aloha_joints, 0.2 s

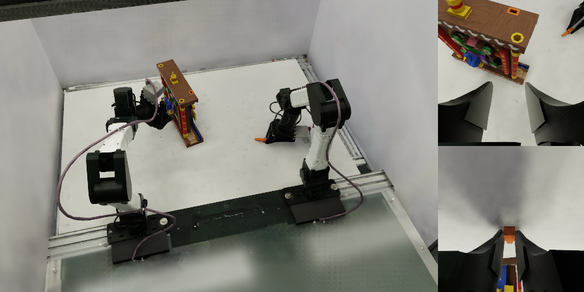R joints 2 94 45 -37 -10 112, 272 -241 14, 6 16 -98, -94 35 0, 15. L joints -9 69 45 -4 43 20, 322 151 208, 54 -77 -34, -82 -58 0, 50. Camera -595 162 1148, 61 -14 -78, -22 -98 0
[-0.149, 1.205, 0.786, -0.063, 0.754, 0.348, 0.59, 0.026, 1.640, 0.781, -0.646, -0.168, 1.951, 0.18]

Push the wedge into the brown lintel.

[-0.149, 1.205, 0.786, -0.063, 0.754, 0.348, 0.59, 0.027, 1.595, 0.833, -0.740, -0.175, 1.933, 0.00]
